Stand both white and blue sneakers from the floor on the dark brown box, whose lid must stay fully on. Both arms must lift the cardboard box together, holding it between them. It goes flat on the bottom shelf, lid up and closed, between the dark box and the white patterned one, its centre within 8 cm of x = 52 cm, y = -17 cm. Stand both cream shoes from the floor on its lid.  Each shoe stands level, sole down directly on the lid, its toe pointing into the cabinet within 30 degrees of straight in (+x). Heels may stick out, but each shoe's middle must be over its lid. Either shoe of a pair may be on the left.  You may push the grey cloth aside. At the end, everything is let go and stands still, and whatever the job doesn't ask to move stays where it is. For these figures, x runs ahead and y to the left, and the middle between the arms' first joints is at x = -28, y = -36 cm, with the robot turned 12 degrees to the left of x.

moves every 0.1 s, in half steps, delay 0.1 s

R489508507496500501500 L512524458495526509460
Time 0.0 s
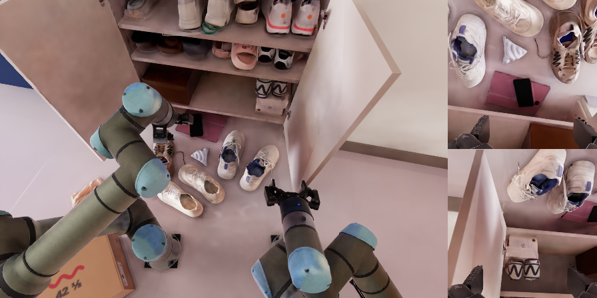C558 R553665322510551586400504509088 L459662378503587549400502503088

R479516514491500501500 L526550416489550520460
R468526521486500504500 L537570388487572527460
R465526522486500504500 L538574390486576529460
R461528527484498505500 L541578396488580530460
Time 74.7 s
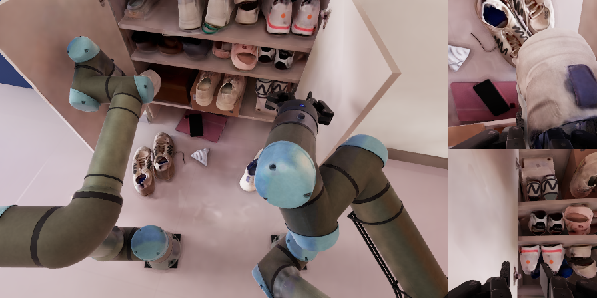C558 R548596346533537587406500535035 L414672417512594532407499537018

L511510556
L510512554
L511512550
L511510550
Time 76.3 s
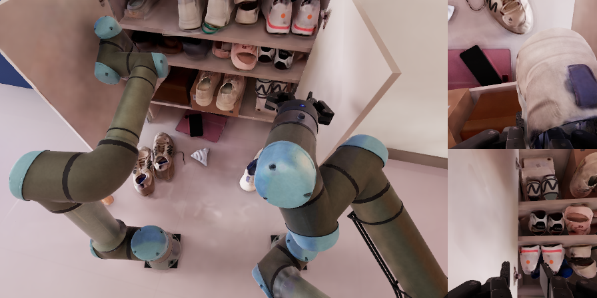C558 R548596346533537587406500535035 L421675449512594532407499537018

L507504530
L506506521
L503506511
L501506504
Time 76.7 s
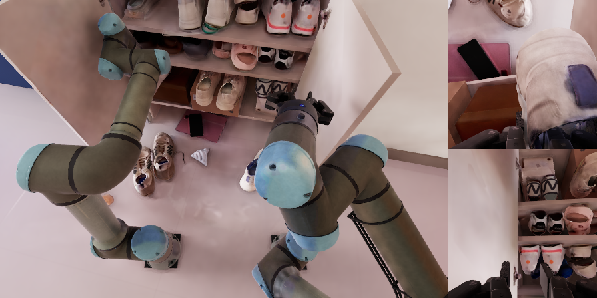C558 R548596346533537587406500535035 L422676454512594532407499537018

L499504502
hold
hold
hold
L500502500500500500516
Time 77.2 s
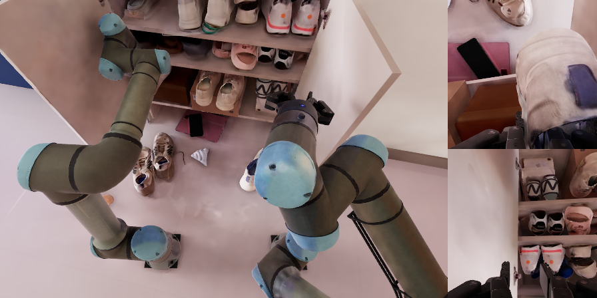C558 R548596346533537587406500535035 L422676454512594532407499537018

L500502500500500500516
L500502500500500500516
L500500500500500500508
hold
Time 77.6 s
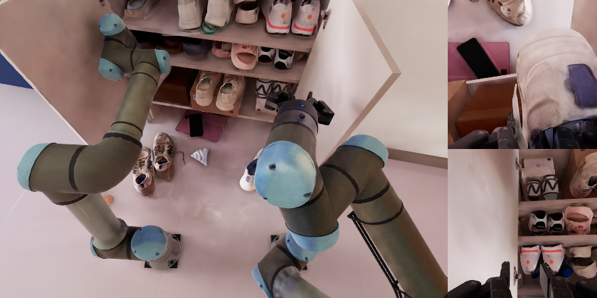C558 R548596346533537587406500535035 L422676454512594532407499537034

hold
hold
L496478492500500500511
L495456484500500500511
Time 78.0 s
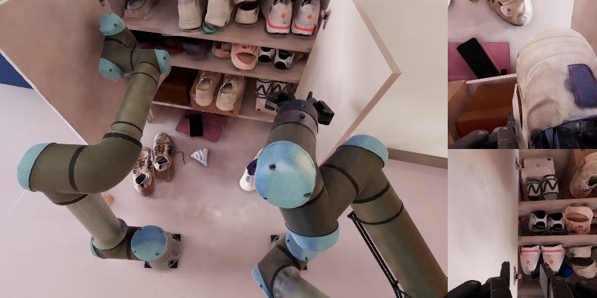C558 R548596346533537587406500535035 L422676454512594532407499537034

L490424473500500500511
L489410469
L497410457
L509420446
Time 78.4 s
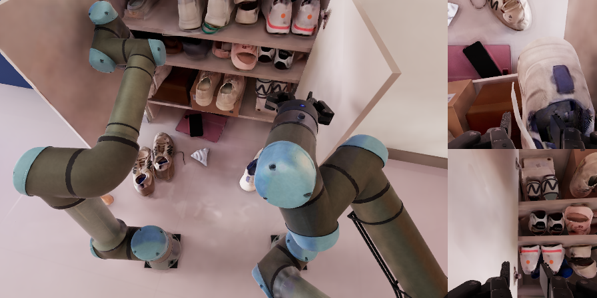C558 R548596346533537587406500535035 L420664449512594532407499537045

L540460425503500499500
L560492413504500499500
L579526402506498500500
L579532402506498500500
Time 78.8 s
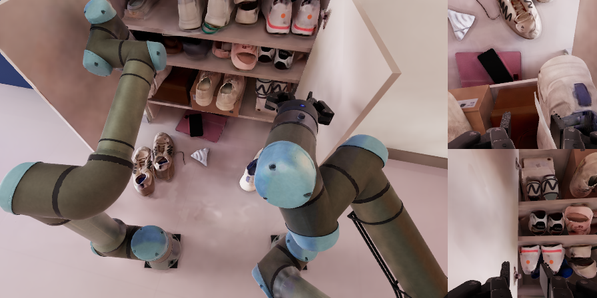C558 R548596346533537587406500535035 L428658436512594533407499536045

L585538402505498497500
L586536404505500497500
L591540408
L592540412506500500500
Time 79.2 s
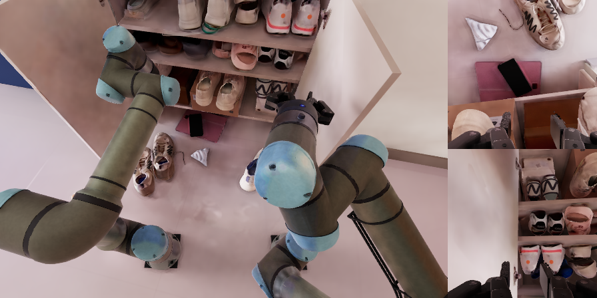C558 R548596346533537587406500535035 L443665418512592536407499536045

L598542421
L601542424507500498500
L605544430
L605546431505500497500
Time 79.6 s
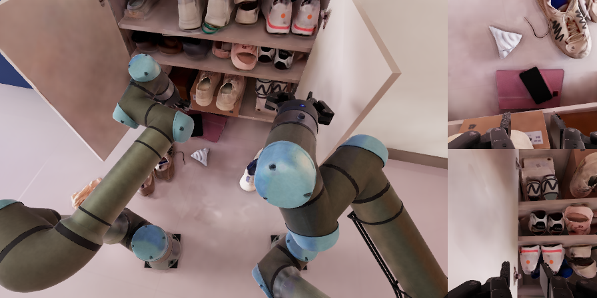C558 R548596346533537587406500535035 L461673403513591539407498535045

L609546437505500497500
L611546440505500497500
L613548445505502497500
L612550447
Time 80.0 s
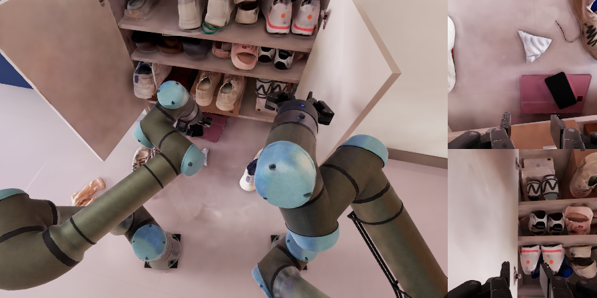C558 R548596346533537587406500535035 L482682391514590542407498536045

L609554450505502497500
L606554453
L600560459505502497500
L594564464
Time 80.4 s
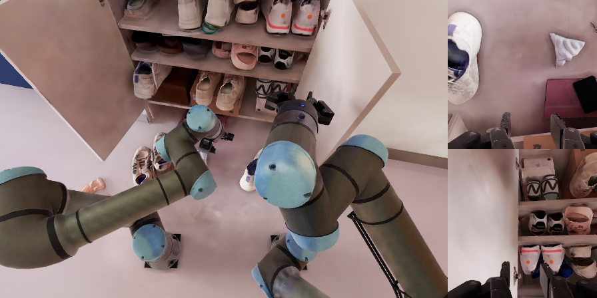C558 R548596346533537587406500535035 L501692382515588544407498537045

L586570469
L581574472503502499500
L570580479
L563584483
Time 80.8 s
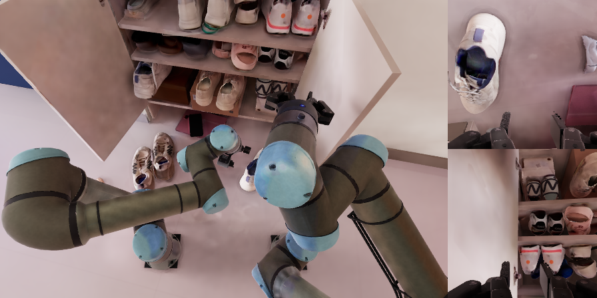C558 R548596346533537587406500535035 L517705377517588545407498538045

L554588490501502498500
L551592494
L547594497
L547594497502502501500
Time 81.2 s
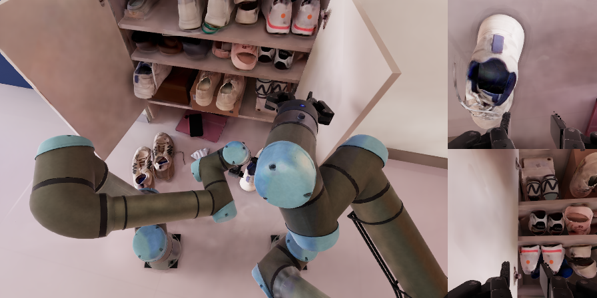C558 R548596346533537587406500535035 L527722375518587546408499539045

L530560497
L513526498
hold
hold
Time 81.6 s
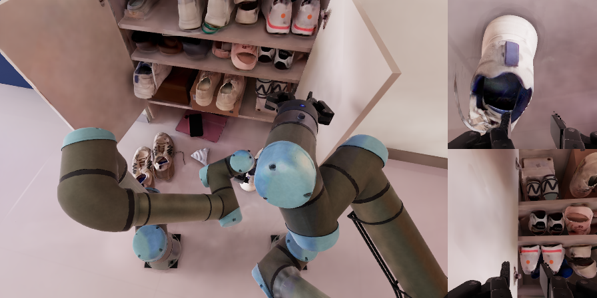C558 R548596346533537587406500535035 L532731374518587546408498539045

L503518505
L505536510500496500500
L504546512
L503540509
L502532507
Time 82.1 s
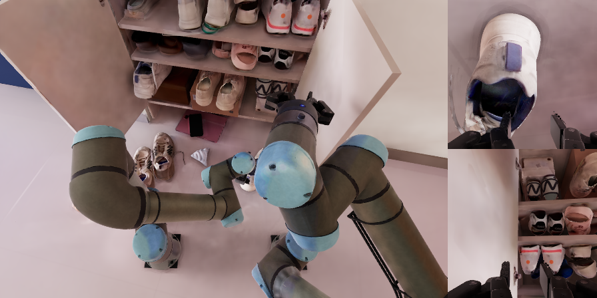C558 R548596346533537587406500535035 L533737376518587547407498538045

L501528504
L501524503
L499522502
L499522502
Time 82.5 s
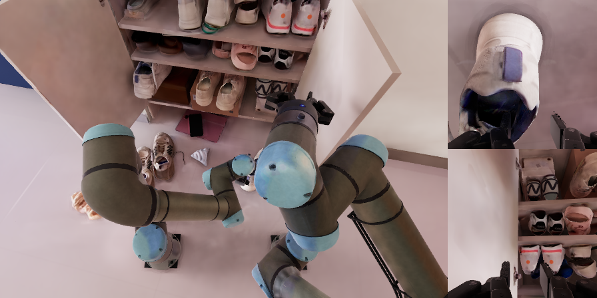C558 R548596346533537587406500535035 L533742377518587547407498538045

L499522502
L500522500
L500520500
L500520500
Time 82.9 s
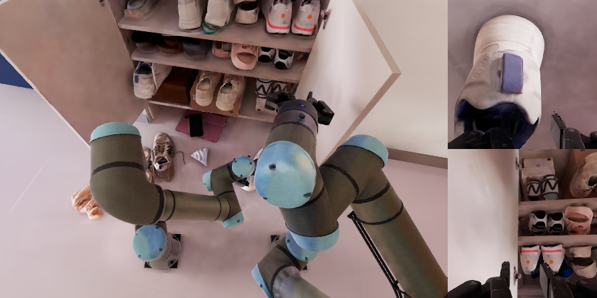C558 R548596346533537587406500535035 L534746377518587547407498538045

L501520503
L499520502
L499520502
L500514500
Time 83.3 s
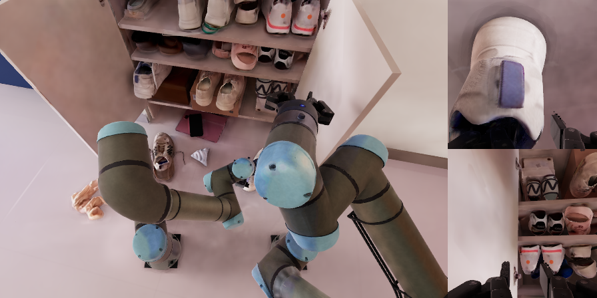C558 R548596346533537587406500535035 L534749377518587547407498538045

L500508500
hold
hold
hold
L500500500500498500460
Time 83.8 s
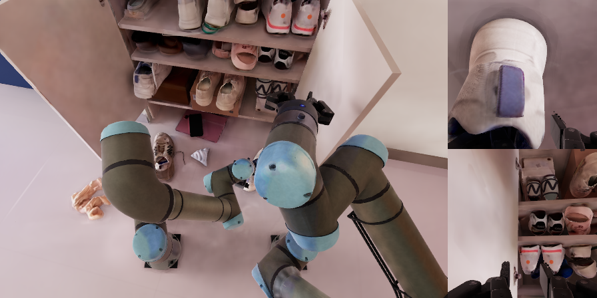C558 R548596346533537587406500535035 L534750377518587547407498538045

L500500500500498500460
L500500500500498500460
L502500501501500498472
L500500500500500500481
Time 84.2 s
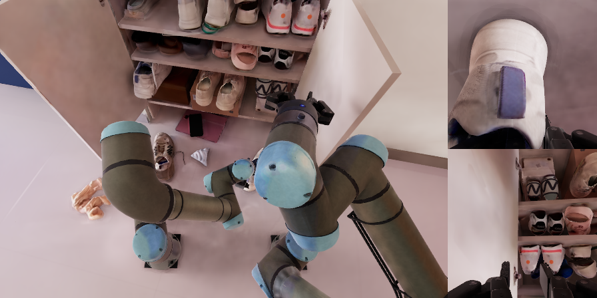C558 R548596346533537587406500535035 L534751377517587547407498537019

L500500500500500500481
L500476500500500500481
L500452500
L497428497
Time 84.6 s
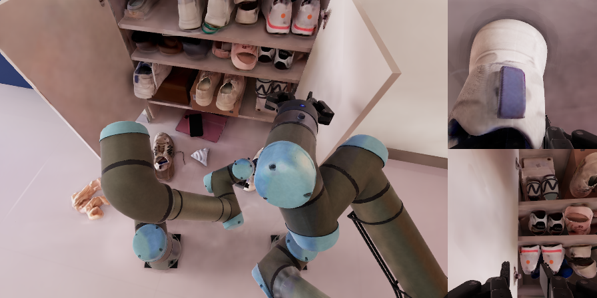C558 R548596346533537587406500535035 L533749377517587547407498537019

L490424492500498500490
L469410479501494498490
L452400467501490498490
L434390457501488498490
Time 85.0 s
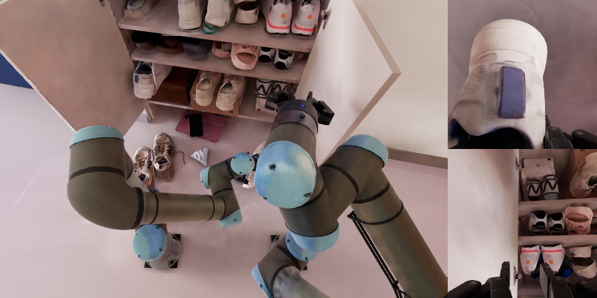C558 R548596346533537587406500535035 L530734374516587547406498535019

L431390454500488500490
L457426471501492498490
L485468489
hold
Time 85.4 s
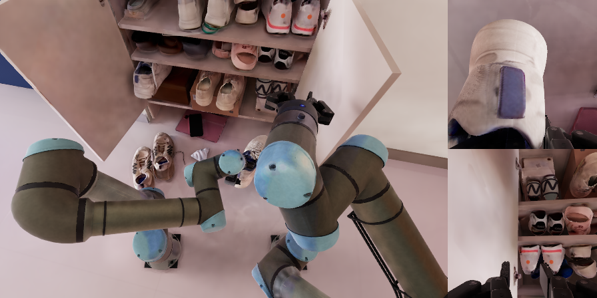C558 R548596346533537587406500535035 L519718368513587548404498530019

hold
hold
hold
hold
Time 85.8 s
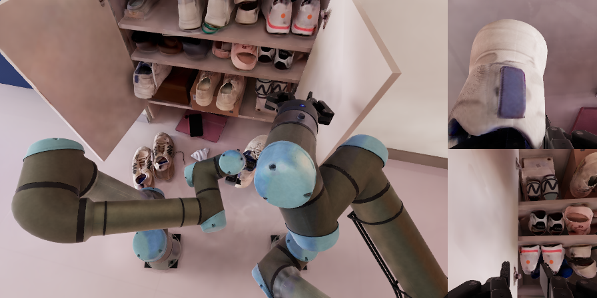C558 R548596346533537587406500535035 L520718368513587548404499529019

L470458494500496500490
L441418489500490500490
L420384486500486500490
L420388486500484500490
L418390486500486500490
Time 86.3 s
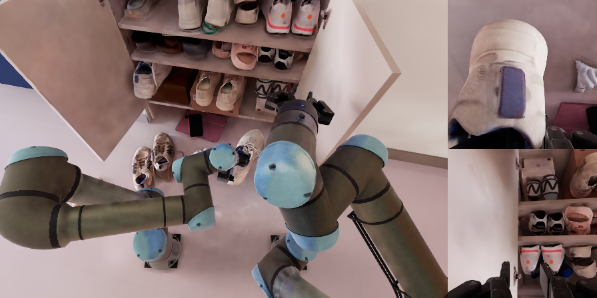C558 R548596346533537587406500535035 L509704366510587549403498523019

L416394487501486498490
L412404492500488500490
L406412496500488500490
L398426502500488500490
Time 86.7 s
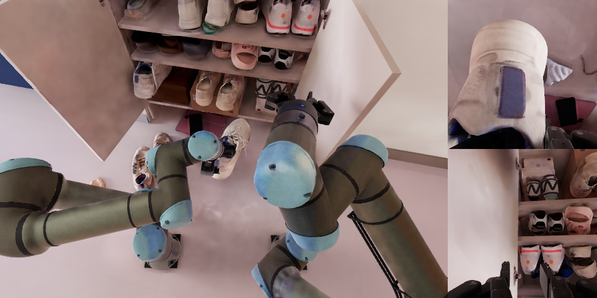C558 R548596346533537587406500535035 L493685364505587549401498515019

L394434507501490498490
L386448513500492500490
L383456516500492500490
L375468522500492500490
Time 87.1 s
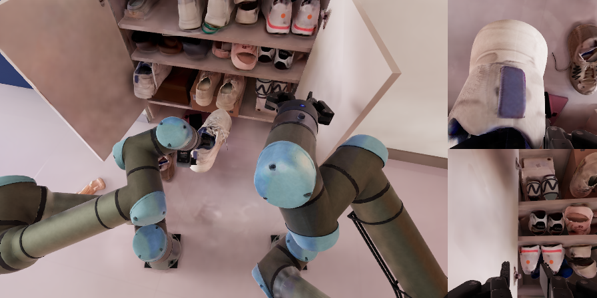C558 R548596346533537587406500535035 L473674366502587550400498509019

L372476525500494500490
L370484531500496500490
L374488532500496500490
L388492541
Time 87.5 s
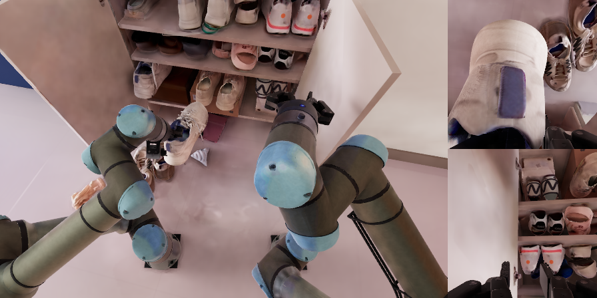C558 R548596346533537587406500535035 L450670371500587550400498505019

L398494548500496500490
L420498562
L435498569
L464500583
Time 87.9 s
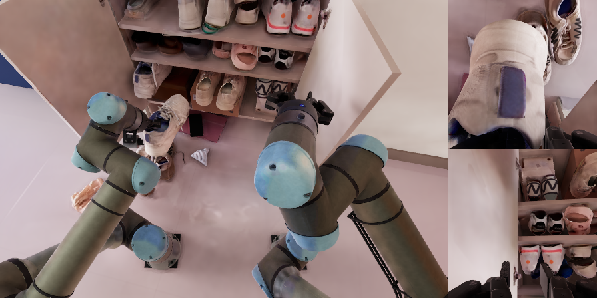C558 R548596346533537587406500535035 L432669380499587550400498502019

L478502592500498500490
L496504602
L497506604
L501504568
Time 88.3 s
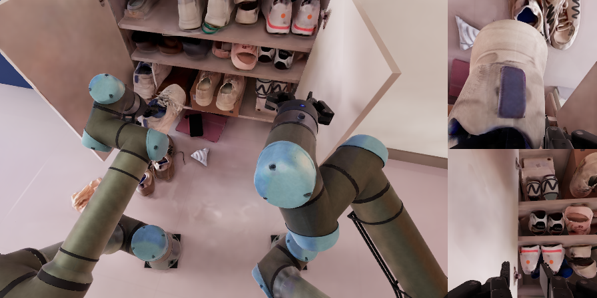C558 R548596346533537587406500535035 L428670397499587550400498501019

L499500527
hold
hold
hold
hold
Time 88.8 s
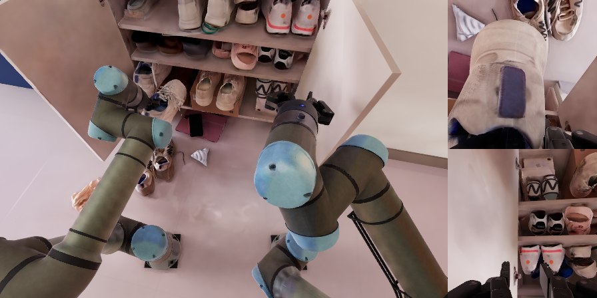C558 R548596346533537587406500535035 L428670403499587550400498501019

hold
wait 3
L504502527
L508506553
L510508571
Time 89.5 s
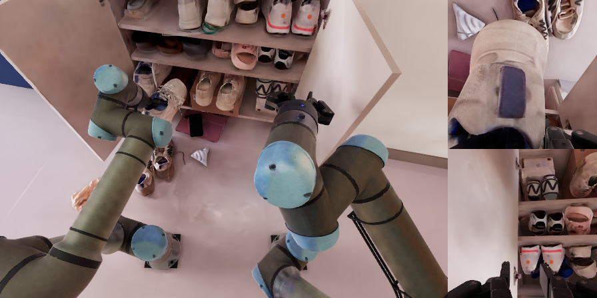C558 R548596346533537587406500535035 L428670406499587550400498502019

L509508568
L510508564
L509510562
L511512556
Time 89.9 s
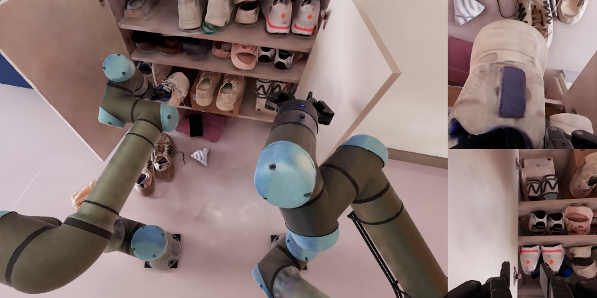C558 R548596346533537587406500535035 L430671418499587550400498502019

L510512554
L511512550
L511512550
L510510547
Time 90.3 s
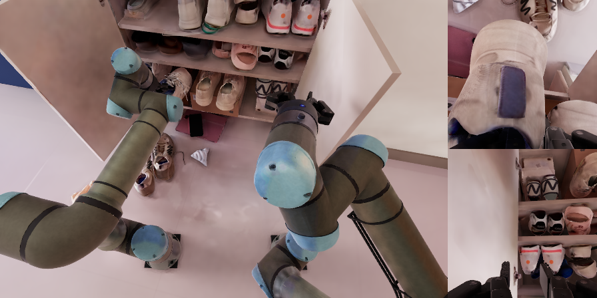C558 R548596346533537587406500535035 L432673428499587550400498501019

L510508546
L509504543
L510504541
L508502539
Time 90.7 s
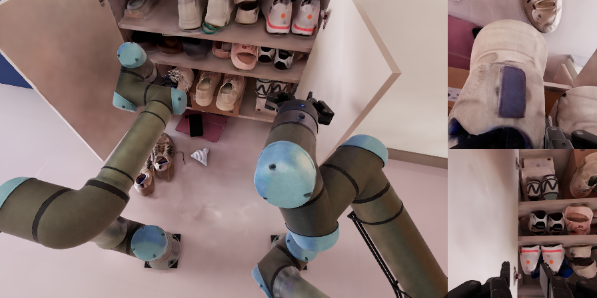C558 R548596346533537587406500535035 L434674436499587550400498501019

L509502537
L507502536
L507504536
L507502536
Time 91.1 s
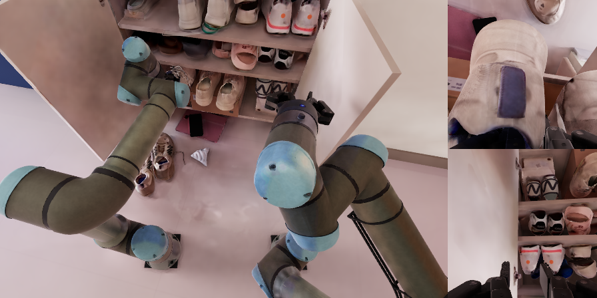C558 R548596346533537587406500535035 L435674443499587550400498502019

L510502535
L508502534
L507502536
L505502529
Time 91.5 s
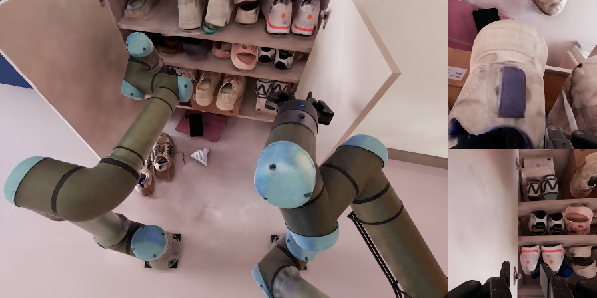C558 R548596346533537587406500535035 L437675449499587550400498502019

L505504523
L503508509
L503508505
L500506500
